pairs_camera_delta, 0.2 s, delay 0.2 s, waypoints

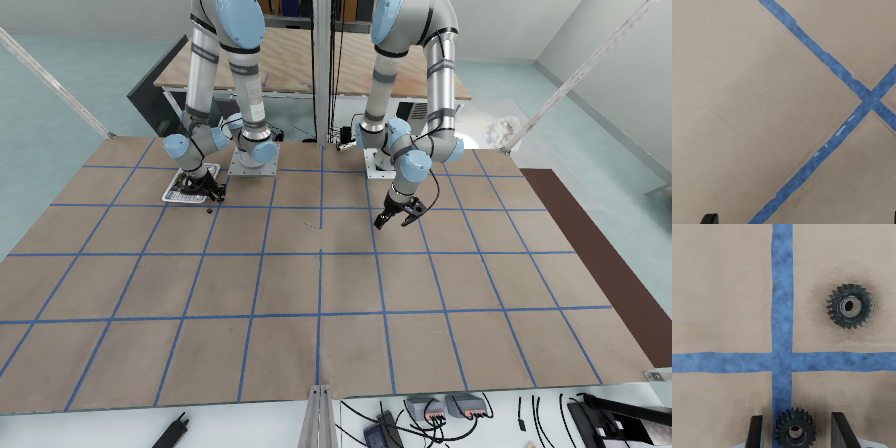R -564 -122 943, -6 50 87, -100 0 -7, 38. L 198 -9 796, -6 50 86, -71 59 -39, 88. Camera 805, 6 -50 -86

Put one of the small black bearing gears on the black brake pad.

R: position x=+2 y=-9 z=-14 rotation rx=+0.1 ry=+0.0 rz=+0.0 grip=-38 | L: position x=+0 y=+0 z=+0 rotation rx=+0.1 ry=+0.0 rz=+0.1 grip=+1
